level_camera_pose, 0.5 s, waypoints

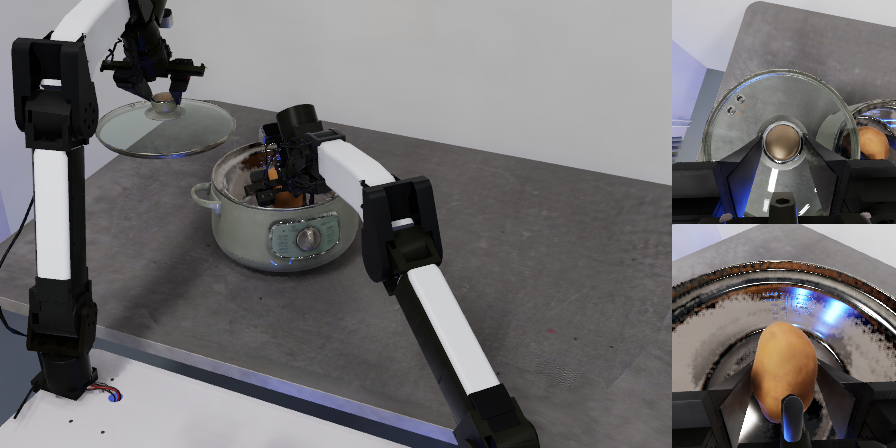R -91 768 1276, -29 69 66, 91 0 40, 61. L -288 617 1331, 7 88 46, 99 0 -16, 46. Camera 847, 0 55 84, 100 0 0
R477692569471569566591500540061 L428654583507588546599500484046

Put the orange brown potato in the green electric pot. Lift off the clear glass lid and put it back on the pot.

R477694569471568567592500540080 L428651584508586550599500483000
